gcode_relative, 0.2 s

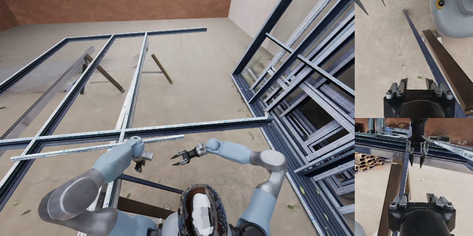R 430 112 736, -19 92 -34, 96 25 13, 45. L 376 309 748, 7 8 -99, -96 26 -5, 45. Camera -65 56 1669, 70 2 -71, 0 -100 -2

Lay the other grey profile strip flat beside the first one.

T1 G91 G1 X-4.9 Y-10.1 Z-12.4 A1.1 B3.0 C0.6 S45.7
T2 G91 G1 X-3.6 Y-14.7 Z-20.1 A0.0 B-0.5 C2.0 S46.4
